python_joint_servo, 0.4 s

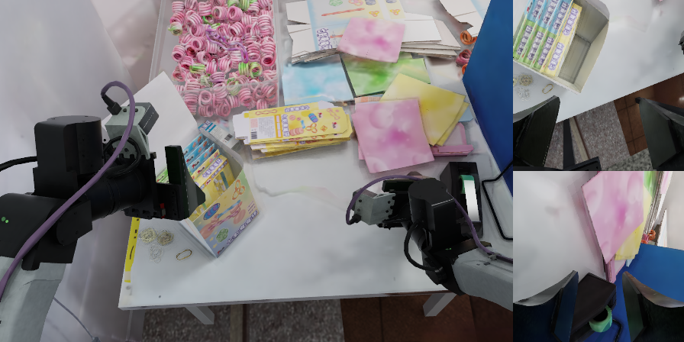R joints 24 100 45 26 8 -72, 440 -176 83, 84 23 -48, 52 -10 85, 48. L joints -7 73 90 -61 15 -5, 296 229 311, 67 -34 -66, -23 -94 25, 87. Camera -2 1 855, 52 16 -84, 9 -99 -13
right.servo_j([0.418, 1.743, 0.779, 0.455, 0.133, -1.261])
right.gripper.move(0.048)
left.servo_j([-0.120, 1.266, 1.570, -1.064, 0.262, -0.095])
left.gripper.move(0.087)

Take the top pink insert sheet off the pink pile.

right.servo_j([0.396, 1.826, 0.768, 0.620, 0.072, -1.385])
left.servo_j([-0.144, 1.227, 1.541, -0.988, 0.295, -0.125])
